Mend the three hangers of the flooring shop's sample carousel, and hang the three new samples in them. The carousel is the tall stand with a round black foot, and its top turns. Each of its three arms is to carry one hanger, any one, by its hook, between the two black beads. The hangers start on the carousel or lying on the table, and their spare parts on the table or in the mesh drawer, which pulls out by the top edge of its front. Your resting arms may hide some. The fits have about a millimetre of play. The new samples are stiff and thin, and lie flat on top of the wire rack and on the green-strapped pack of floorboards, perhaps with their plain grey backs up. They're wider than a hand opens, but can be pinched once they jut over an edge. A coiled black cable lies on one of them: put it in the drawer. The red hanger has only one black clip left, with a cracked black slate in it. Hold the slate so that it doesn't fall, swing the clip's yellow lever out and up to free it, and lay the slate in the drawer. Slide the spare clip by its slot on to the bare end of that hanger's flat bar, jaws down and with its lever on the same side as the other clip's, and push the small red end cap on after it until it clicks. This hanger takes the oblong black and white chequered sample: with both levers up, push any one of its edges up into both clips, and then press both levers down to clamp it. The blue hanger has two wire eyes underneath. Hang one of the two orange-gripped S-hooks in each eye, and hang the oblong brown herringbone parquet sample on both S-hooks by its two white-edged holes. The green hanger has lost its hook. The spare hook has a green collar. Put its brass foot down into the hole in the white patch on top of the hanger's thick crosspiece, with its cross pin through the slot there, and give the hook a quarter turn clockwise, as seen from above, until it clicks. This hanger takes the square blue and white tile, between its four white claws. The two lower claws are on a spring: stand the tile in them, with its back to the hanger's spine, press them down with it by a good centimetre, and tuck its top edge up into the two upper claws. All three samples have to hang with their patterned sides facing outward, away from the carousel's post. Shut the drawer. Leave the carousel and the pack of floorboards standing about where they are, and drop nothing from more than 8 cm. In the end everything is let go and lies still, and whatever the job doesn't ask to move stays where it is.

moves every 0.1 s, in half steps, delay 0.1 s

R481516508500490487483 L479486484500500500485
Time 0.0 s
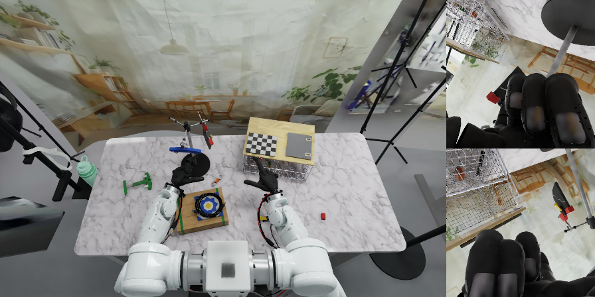C557 R529773393411514542463530412092e583757269 L462782402585542531474481595091e414757276

R461530516500482474483 L459474466500500500485
R472520513500486482495 L465482472498500501495
R472520513500486482500 L466482474498500501494
R461532516499480473500 L459470469498500501493
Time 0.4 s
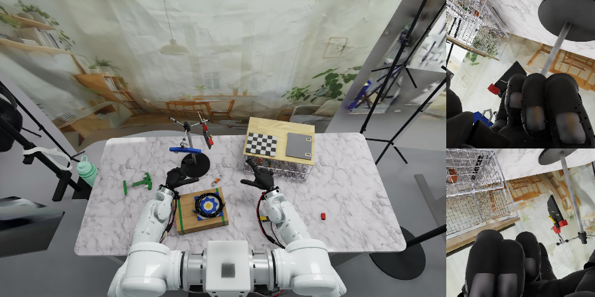C557 R523778396410528533478534409075e584757275 L456777396585542531474482595073e409754271

R463526517500480474491 L451466468498500501488
R473518514501484479491 L456466471498500501492
R474520513501486479490 L464474478498500501484
R472522513501484479494 L473478483500500500487
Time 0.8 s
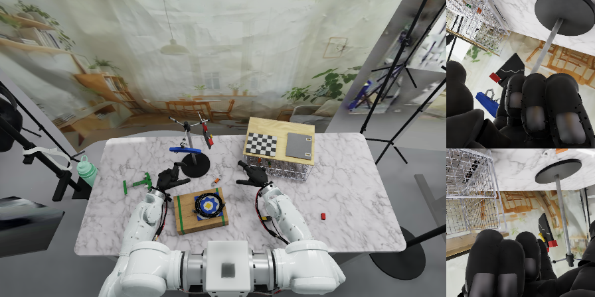C557 R516783398413544521495536407063e585756283 L447770391585542531474482595052e404750265

R467522514501482476500 L466470481500500500493
R469524515500482474500 L455458477
R474518513502486480500 L459462482
R484510508501492486485 L471474487500500503485
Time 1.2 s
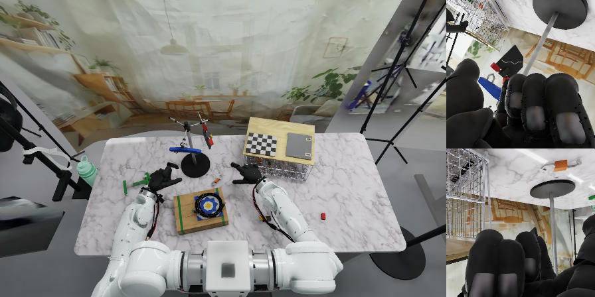C557 R510788401419558512512536408060e584755291 L439763388586541531474482595045e400746261

R485508504500492490485 L478482489498500501485
R478512508501488486495 L467468488
R473518511501486479500 L455456483
R472518513499486480500 L451454483
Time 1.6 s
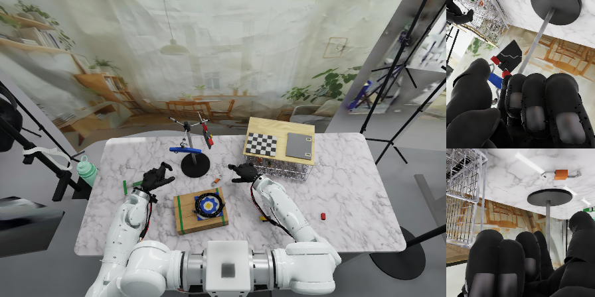C557 R507791402426567506524534409045e583754296 L433757385586541531474483595029e396742258

R472516513502486480500 L451456483497500503500
R472518513501486479500 L448454483
R470516511499486480500 L449456485
R478510510500488484484 L471478490
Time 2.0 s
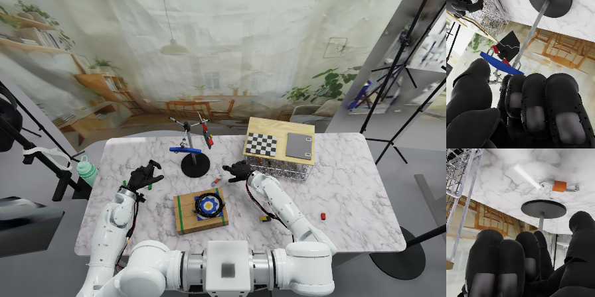C557 R501795404436577499537529412045e581753304 L423747382586542530474484595029e393737255

R484508505501492489484 L492494496
R475518510502488480495
R462528513502480470500
R454528519502478468500
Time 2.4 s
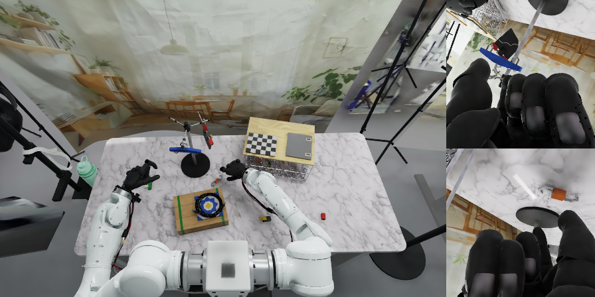C557 R497800406449586494550524417029e576751311 L422747381585542531474484595029e392736254

R455528521502480468500
R454530519500480469500
R457526517500484474500
R467520514501488479500
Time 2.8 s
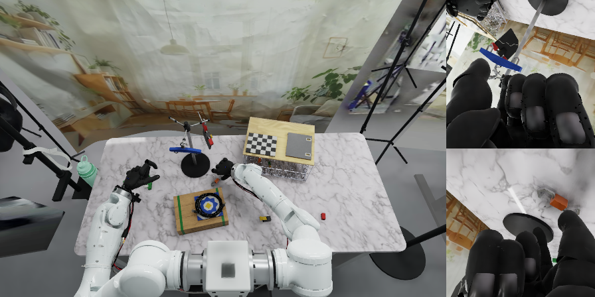C557 R488806410470595489565512425029e567746322 L422747381585543530474484595029e392736254

R475518510502490483500
R479516509500492487500
R481512508500494490500
R485508507501496492500
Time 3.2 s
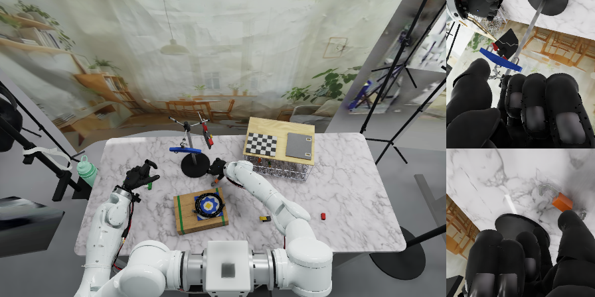C557 R484809411480597488570505428029e559743327 L422747381585543530474484595029e392736254

R485508504501496492500
R485508504499496493500
R485508504499496493500
R488508504501496494500
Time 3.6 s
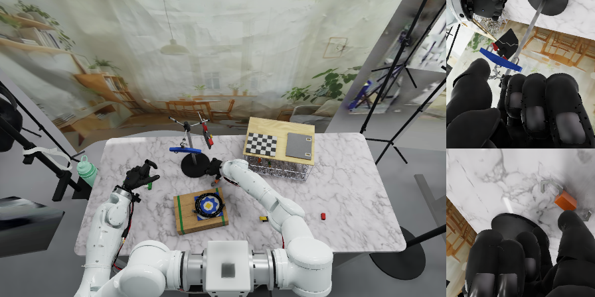C557 R481811412486598487572501430029e554741329 L422747381585543530474484595029e392736254

R491504502
R496502501
hold
hold
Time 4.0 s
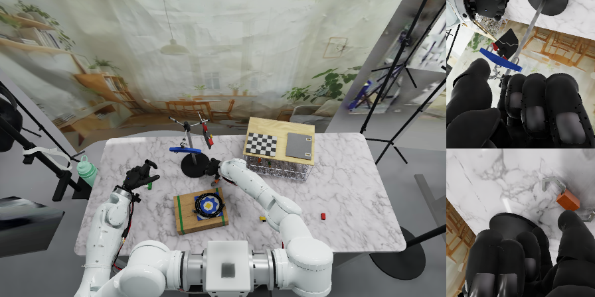C557 R481812413487598487572500431029e553740330 L422747381585543530474484595029e392736254

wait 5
R510510490502498499500
R516520479502496499500
R521524478
R515524483
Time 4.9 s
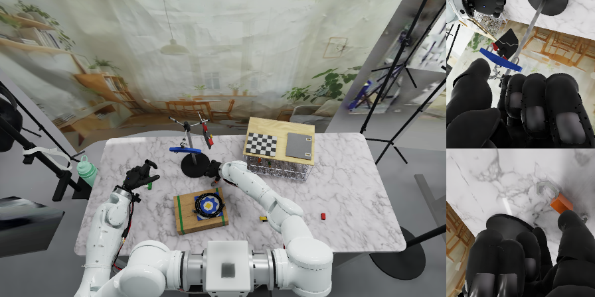C557 R483814410488599488574500432029e554741329 L422747381585543530474484595029e392736254

R507522489
R505522491500498500500
R505514493
R502512496499500498494
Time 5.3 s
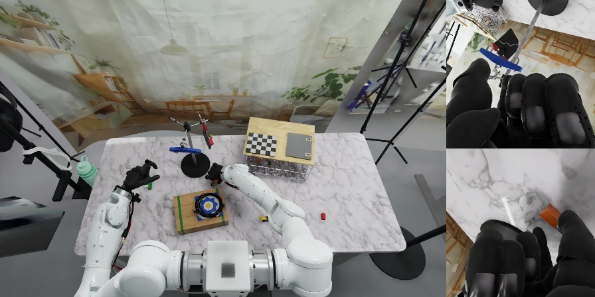C557 R483818408488599488574501433029e555742328 L422747381585543530474484595029e392736254

R500514497500500500494
R500516497
R500516497
R500510497499500498494
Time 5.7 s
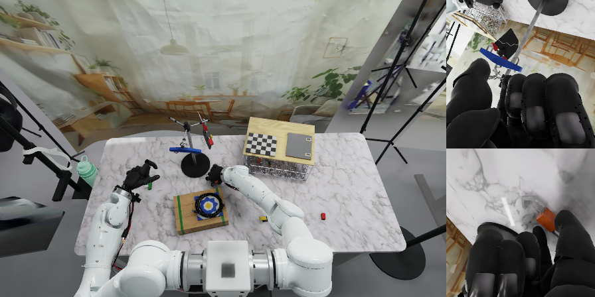C557 R483820408488599488574501433023e554743327 L422747381585543530474484595029e392736254

R499506498499500498494
R500502500500500500492
R500502500500500500494
R503502500500500500488
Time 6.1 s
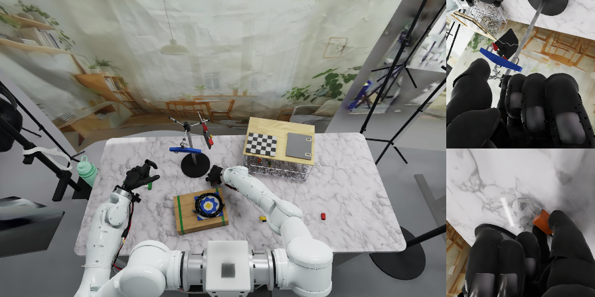C557 R483821408488599488575500433013e554742328 L422747381585543530474484595029e392736254

R503502500500500500490
R503502500500502500490
R503502500500502500490
hold
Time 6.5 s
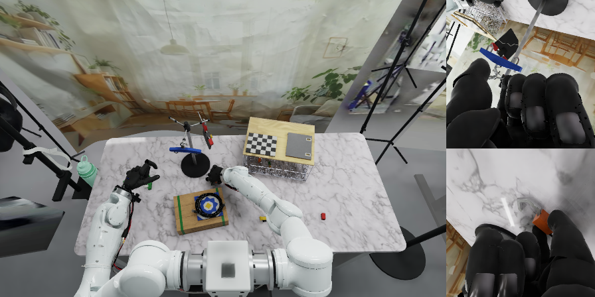C557 R483821408488599488574501433013e555743327 L422747381585543530474484595029e392736254

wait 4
R500466500498500501490
R500432500498502504490
R488424507494508518490
R481438505488512530490
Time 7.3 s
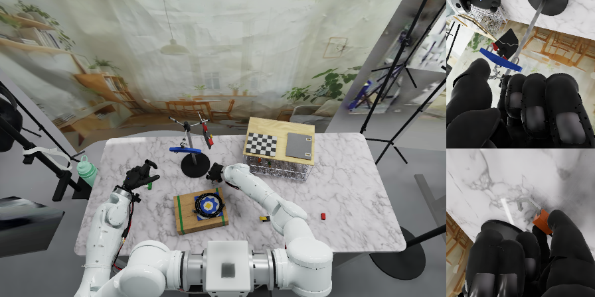C557 R483812408483597485572502431013e558743326 L422747381585543530474484595029e392736254

R487458506487514531490
R488468507486516530490
R487472506486516530490
R487472506486516530490
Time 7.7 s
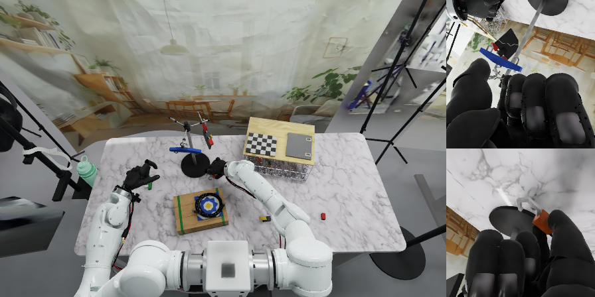C557 R480805409460589478563509423013e560745325 L422747381585543530474484595029e392736254

R485474504483516529490
R484474505483518529490
R484474505486518530490
R484474503486518530490
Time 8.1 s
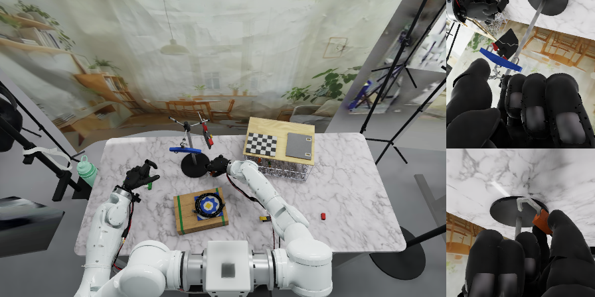C557 R478800409439575474550511414013e559747322 L422747381585543530474484595029e392736254

R484472503483518529490
R483472504483518529491
R484472505484518528491
R483472504484518528491
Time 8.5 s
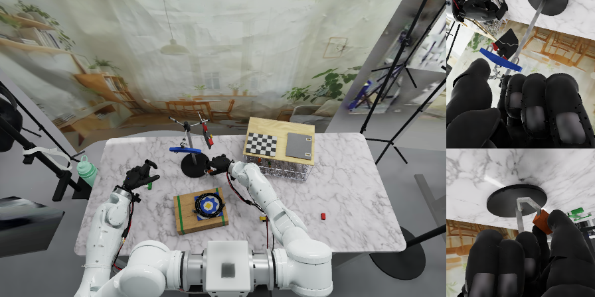C557 R475795410422558475536509407013e557750319 L422747381585543530474484595029e392736254

R483470504483518529491
R481470502483518529491
R483470504483518527491
R483470504483518527491
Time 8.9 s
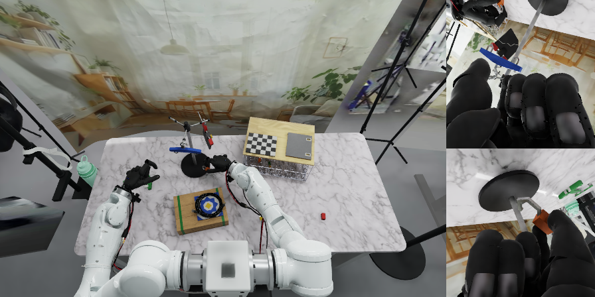C557 R473790411410538481522502402013e553753314 L422747381585543530474484595029e392736254

R483468504481520528491
R481468502481520528491
R481466502483518527491
R481464502483518527491
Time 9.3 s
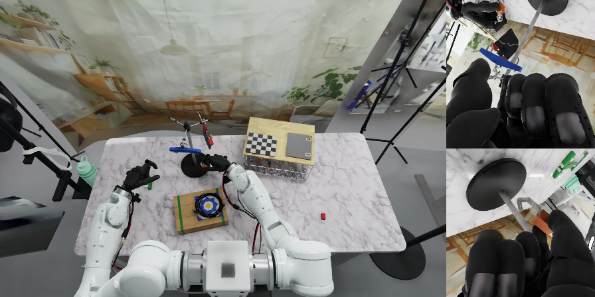C557 R470784412402518490508492401013e549755309 L422747381585543530474484595029e392736254

R481462505481520528491
R480462504481520528491
R481462502481520528491
R483460504481520528491
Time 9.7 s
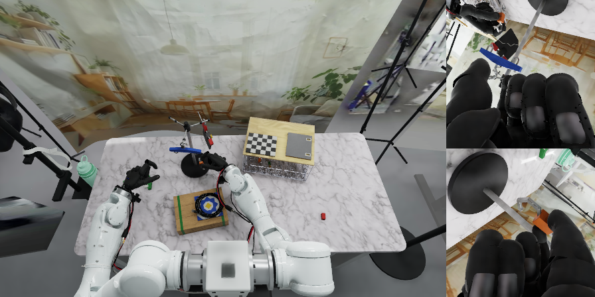C557 R466777412400498504497478402012e543757304 L422747381585543530474484595029e392736254

R481460505482520525491
R481458505482520525491
R487472503490510516491
R494486499498502507491e502500499
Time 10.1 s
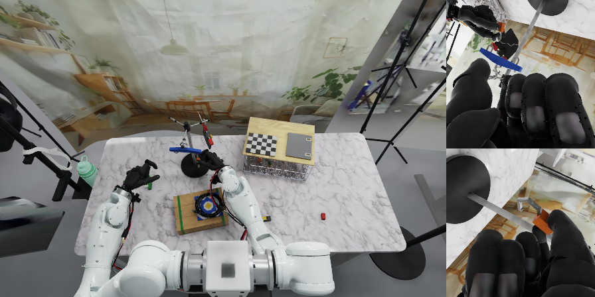C557 R463771413403484517489466407012e537757300 L422747381585543530474484595029e392736254

R501494502e508502504
R498496501
R497494503
R498494501
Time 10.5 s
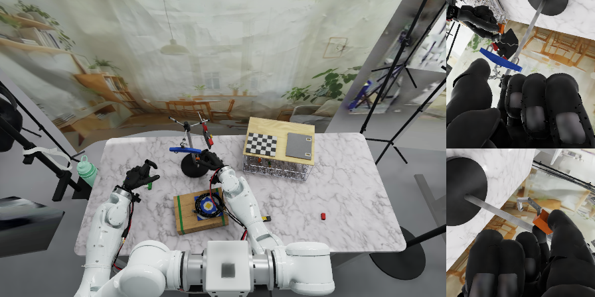C557 R464771413403484517490466407012e537757300 L422747381585543530474484595029e392736254

R497496500
hold
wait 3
R500486503
R501472504
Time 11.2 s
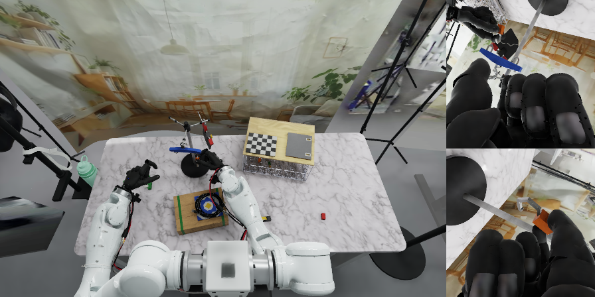C557 R463770413403484517489465407012e537757300 L422747381585543530474484595029e392736254

R502462506
R502462506501498502491
R500472497e519502508
R501482492e523506502
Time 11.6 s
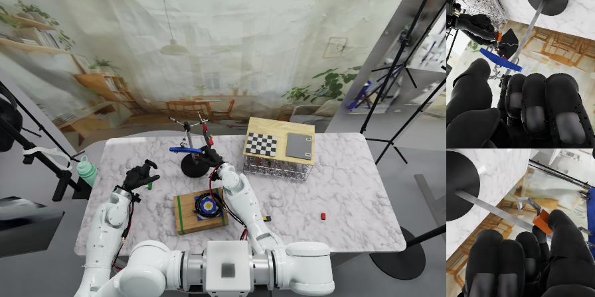C557 R463763414403482516491465407012e538757300 L422747381585543530474484595029e392736254

R500496484
R499498483
R501504486
R501506489507500499491
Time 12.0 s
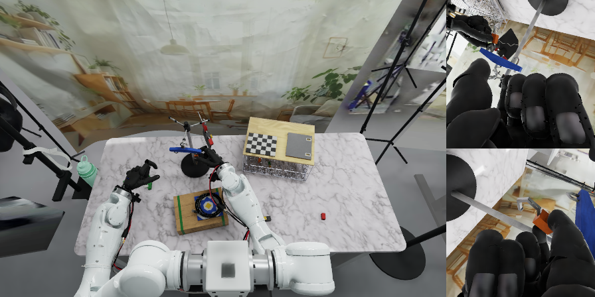C557 R463762411403483516491466406012e540758299 L422747381585543530474484595029e392736254

R502510490514500499491
R502518496523500497491
R503522503529500494491e521500514
R503518503517500496491e520498515
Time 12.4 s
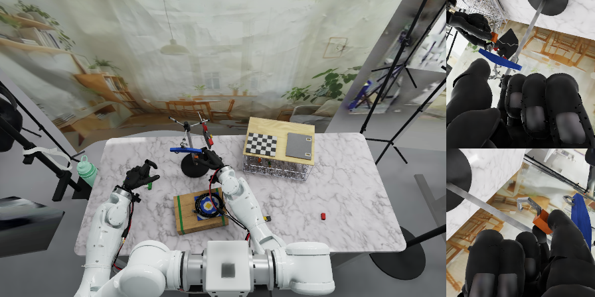C557 R463763410403481513490482402012e541759299 L422747381585543530474484595029e392736254

R501510502
hold
hold
hold
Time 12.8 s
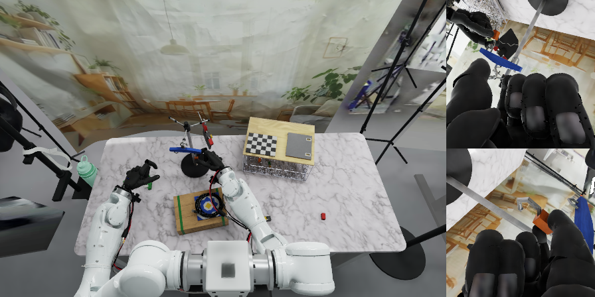C557 R463764411403482513490484402012e543759300 L422747381585543530474484595029e392736254

R502502499499500498521
R502502499499500498521
R502500499500498500514
hold
hold
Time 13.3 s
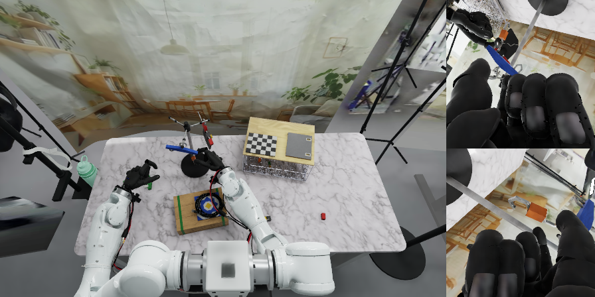C557 R463764410402482512491484402027e543759300 L422747381585543530474484595029e392736254

hold
hold
R529504497500502497500
R559508493
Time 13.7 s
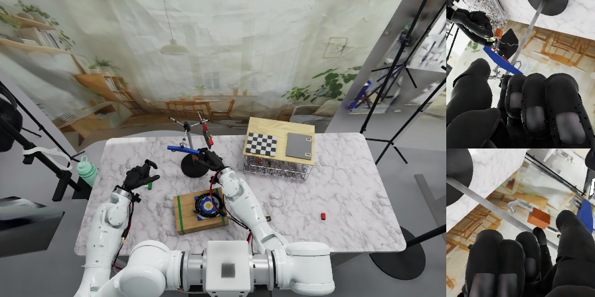C557 R465764410402483512491484402027e545759299 L422747381585543530474484595029e392736254

R560510495
R559516493503504485500 L510492515493502503516
R561520489506508472500 L522484531486504509516
R546516491505506478500 L523480525491504508507
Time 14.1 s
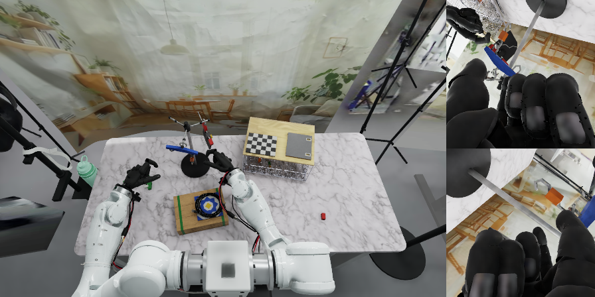C557 R478768409402493516485487402027e552761295 L423746384584546527475489596041e390735256

R538516487505504478500 L518486519494504505517
R550522485508508468500 L518492519491502505517
R559528483508510462500 L524484530488502507518
R556526483507510464500 L532478536485504510512
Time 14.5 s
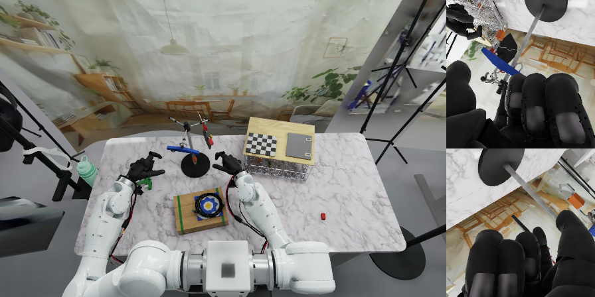C557 R489772407403514522477496403027e560762291 L427744389583552523476495597063e386731265

R553526483508508465500 L533472540484506513514
R550526482508508465500 L533472540484506513511
R552528481508510465500 L530474540485504510517
R549526481508510465500 L527476537486504509513
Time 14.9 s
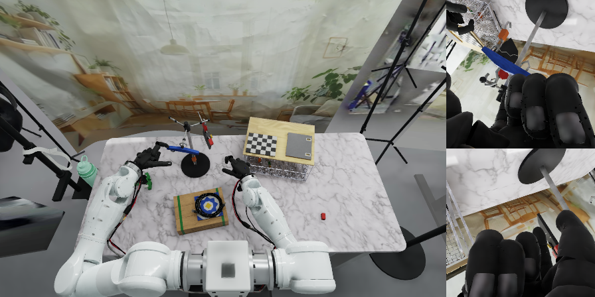C557 R500778405412537531471509405027e568761287 L434740396579560513479507598084e382726278

R546526483506508467505 L532476546483504511506
R540522486504506471505 L539476558479506515500
R530516489504506479500 L537472552486506511500
R534518491505506475500 L527502537
